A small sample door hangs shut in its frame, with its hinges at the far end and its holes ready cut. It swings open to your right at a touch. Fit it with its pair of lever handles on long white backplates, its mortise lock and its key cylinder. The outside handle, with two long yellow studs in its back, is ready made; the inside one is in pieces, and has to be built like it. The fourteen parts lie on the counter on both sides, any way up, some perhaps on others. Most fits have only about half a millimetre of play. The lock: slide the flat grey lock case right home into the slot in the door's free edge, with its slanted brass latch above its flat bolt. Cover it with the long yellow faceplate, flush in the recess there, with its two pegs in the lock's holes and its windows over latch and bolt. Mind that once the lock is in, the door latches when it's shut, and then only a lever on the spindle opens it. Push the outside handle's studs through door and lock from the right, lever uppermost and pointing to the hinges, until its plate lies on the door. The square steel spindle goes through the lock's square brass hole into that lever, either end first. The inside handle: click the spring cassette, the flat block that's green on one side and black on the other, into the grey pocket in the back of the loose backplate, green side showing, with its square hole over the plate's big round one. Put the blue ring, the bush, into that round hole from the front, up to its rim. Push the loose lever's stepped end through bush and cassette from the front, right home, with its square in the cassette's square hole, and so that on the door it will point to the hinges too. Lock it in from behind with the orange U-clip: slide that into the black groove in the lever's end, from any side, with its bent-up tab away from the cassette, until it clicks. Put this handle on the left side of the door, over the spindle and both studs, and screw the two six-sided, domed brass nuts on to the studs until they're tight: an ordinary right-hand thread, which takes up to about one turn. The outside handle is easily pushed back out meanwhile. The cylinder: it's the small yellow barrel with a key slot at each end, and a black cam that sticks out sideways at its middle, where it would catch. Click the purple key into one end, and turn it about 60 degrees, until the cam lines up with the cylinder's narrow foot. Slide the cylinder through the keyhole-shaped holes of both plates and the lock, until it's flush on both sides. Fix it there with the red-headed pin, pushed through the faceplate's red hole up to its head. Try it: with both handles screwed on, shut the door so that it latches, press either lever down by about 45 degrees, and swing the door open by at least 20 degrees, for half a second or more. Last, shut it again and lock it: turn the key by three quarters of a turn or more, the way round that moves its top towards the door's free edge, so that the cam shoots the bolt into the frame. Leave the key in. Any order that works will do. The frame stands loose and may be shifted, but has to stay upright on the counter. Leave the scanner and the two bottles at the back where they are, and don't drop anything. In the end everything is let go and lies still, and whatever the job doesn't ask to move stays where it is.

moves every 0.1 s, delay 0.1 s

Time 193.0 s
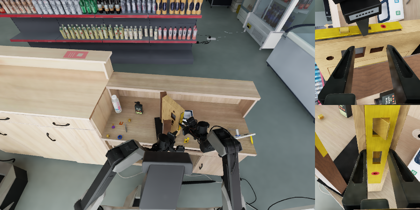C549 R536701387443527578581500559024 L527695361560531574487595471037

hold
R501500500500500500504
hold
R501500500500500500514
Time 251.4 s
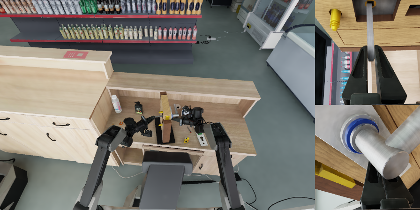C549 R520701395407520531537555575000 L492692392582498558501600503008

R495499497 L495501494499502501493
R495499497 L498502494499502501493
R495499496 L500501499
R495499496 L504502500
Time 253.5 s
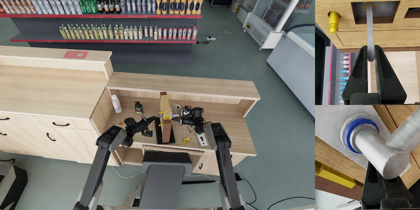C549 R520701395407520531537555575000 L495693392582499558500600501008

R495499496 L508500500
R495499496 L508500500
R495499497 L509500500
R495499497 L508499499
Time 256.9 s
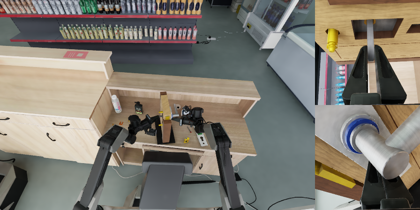C549 R520701395407520531537555575000 L500692392584505555497600497008

R495499496 L508503494506498498493
R495499497 L507503496508500498493
R495499497 L503501499508503498493
R495499496 L504499498501504500493
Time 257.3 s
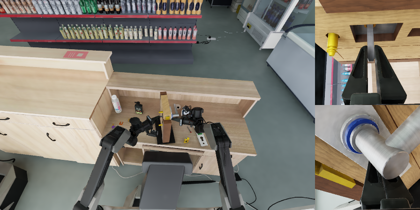C549 R520701395407520531537555575000 L501693392583497556500600506008

R495499496 L506497497494502501493
R495499496 L508498498495501500493
R495499497 L511500498
R495499497 L511501498
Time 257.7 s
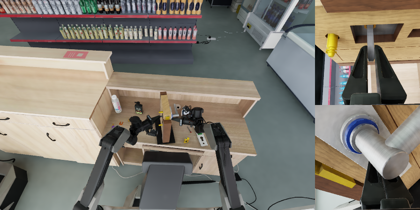C549 R520701395407520531536555575000 L502693392583500555499600502008

R495499497 L512500498
R495499497 L500500500500500500493
R495500497 L500500500
R495500497
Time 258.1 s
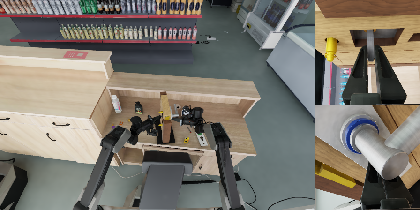C549 R520701395407519531536555575000 L503693392584500555499600502008

R495500497
R495500497 L502500499
R495500497 L503500499
R495499497 L505500498500501500493
R495499497 L507500498
R495500497 L508500498
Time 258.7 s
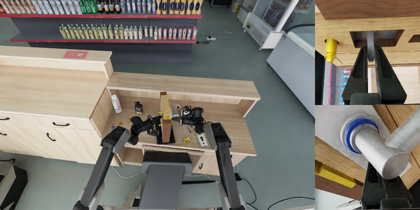C549 R520701395407519531536555575000 L503693392584500555499600502008

R495500497 L509500497
R495500497 L500500500
R495500497 L500500500500500500493
R495500497
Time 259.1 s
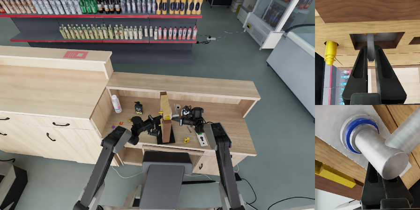C549 R520701395407519531536555575000 L504693392584499555499600502008

R495499497
R509499501501500500500 L499500500500500500514
R524498505 L499501500500500500505
R526499507501502499500
R522499511501505498500 L500500500500500500508
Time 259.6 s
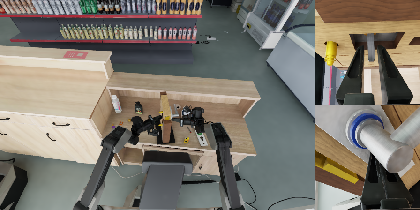C549 R523701394406519528534555576000 L504693392584499555499600502015

R513498507501503499500 L500500500500500500510
R509499506 L500500500500500500506
R508499505
R508500505
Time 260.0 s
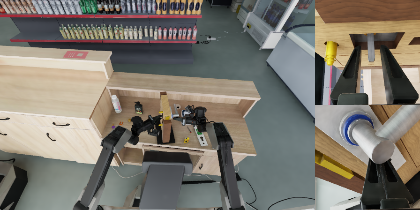C549 R524700395406519529534555576000 L504693392584499555499600502023

R508501504
R507500504 L490499494
R505500503 L480498489
R503500501 L472503490496496497500
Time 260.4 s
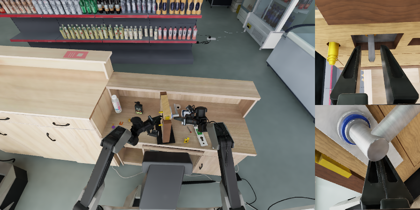C549 R526700395407519530535555576000 L502692389585499553500600502023

R501499501 L466508496493492495500
L469517500489491494500
L472520505487489493500
L473519507487489492500
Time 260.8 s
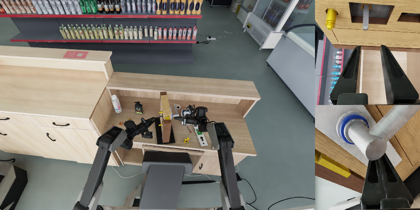C549 R526700395407519530536554576000 L490696390577500564509599490023

L474519506487490492500
L473518507488489492500
L474517507488489492500
L474518506487489492506
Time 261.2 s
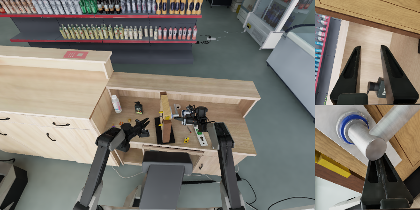C549 R526700395407519530536554576000 L479704393565505575525593472024

L474518507487489492506
L474517507487489492500
L473518507487489492500
L473518506487489492500
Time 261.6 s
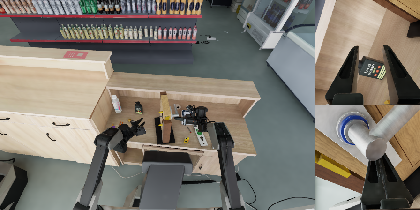C549 R526700395407519530536554576000 L469709397554512583541582461028

L473518506487489492500
L473516507488489492500
L473515508488488492500
L473514509488488492505
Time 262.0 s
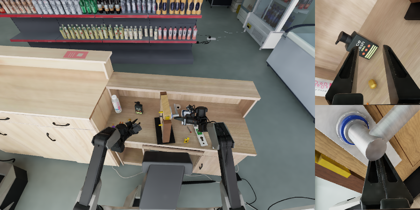C549 R526700395407519530536554576000 L459716399542523588557569454029

L474512509489489491505
L473512509489489491500
L473513509489489492500
L473513508489489492500
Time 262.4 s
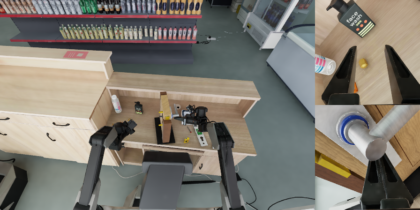C549 R526700395407519530536554576000 L451722402533533588570555453033

L473513508488489492500
L473515508488489492500
L473514509488489492500
L473514509488489492505
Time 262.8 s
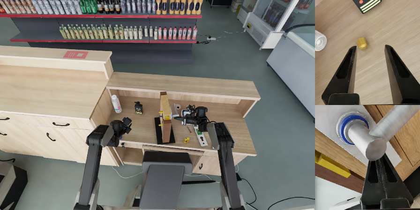C549 R526700395407519530536554576000 L440728406524547585583535457034

L472515508489488492505
L473515508489488491500
L474515507488489491500
L475513508489490492500
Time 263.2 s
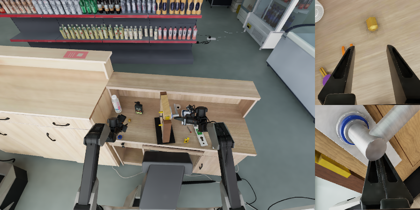C549 R526700395407519530536554576000 L431734408518558579592519465037

L478510508491492494500
L483508506493494495500
L490504504497496497500
L491504503497496498500
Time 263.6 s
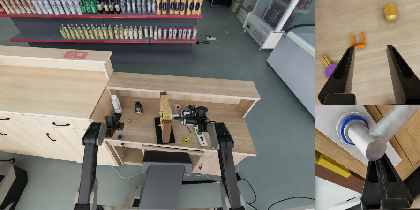C549 R526700395407519530536554576000 L424737411515565575596510472037

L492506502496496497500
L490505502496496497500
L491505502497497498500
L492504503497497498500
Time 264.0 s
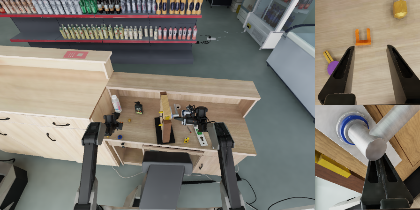C549 R526700395407519530536554576000 L422739411514568572597506476037

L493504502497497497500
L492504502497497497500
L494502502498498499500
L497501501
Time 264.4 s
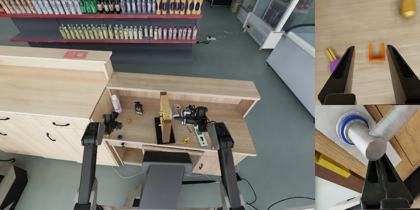C549 R526700395407519530536554576000 L420740412513571569598502479037

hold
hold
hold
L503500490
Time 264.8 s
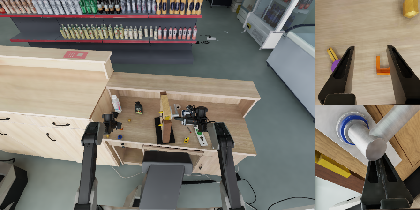C549 R526700395407519530536554576000 L419740412513571570598502479037

L506499482
L507499479
L504498488
L505499490
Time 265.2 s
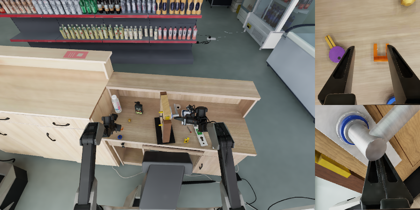C549 R526700395407519530536554576000 L420740406512571569598502480037

L504500490
L504500489499500499500
L503500491
L503499492
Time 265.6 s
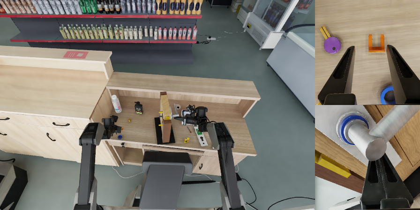C549 R526700395407519530536554576000 L421740402513571569598501481037

L504499492
L504500492
L503499494
L501499497
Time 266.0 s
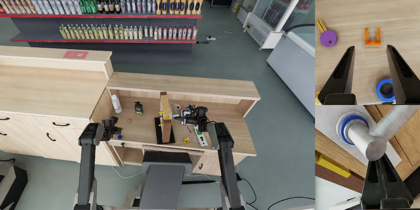C549 R526700395407519530536554576000 L421740400513571569598501480037

L501499499
hold
hold
L503508503
L503515506499501501500
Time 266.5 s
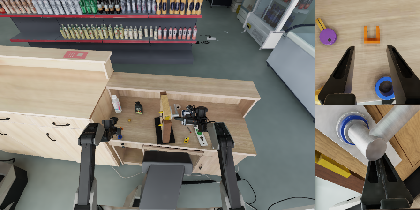C549 R526700395407519530536554576000 L422742400513571569598501480037

L503516505
L502512505
L502510505
L502511505
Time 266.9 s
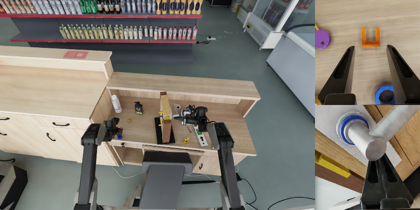C549 R526700395407519530536554576000 L423747402513572568598501480037

L502510503
L501508502
L501507503
L501507503
